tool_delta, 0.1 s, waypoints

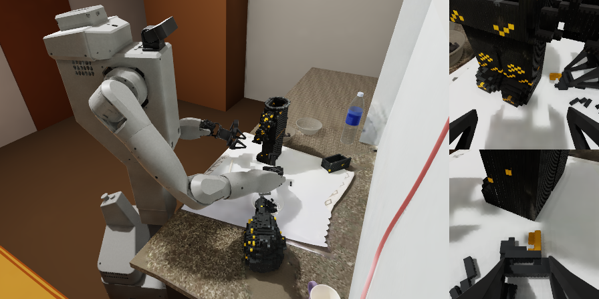R 243 942 1175, 4 50 87, 100 1 -6, 43. L 107 842 1302, 92 38 -6, -7 2 -100, 89. Camera 964, 0 56 83, 100 0 0

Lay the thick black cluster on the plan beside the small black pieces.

R529493477500500500490 L500498500500500500500
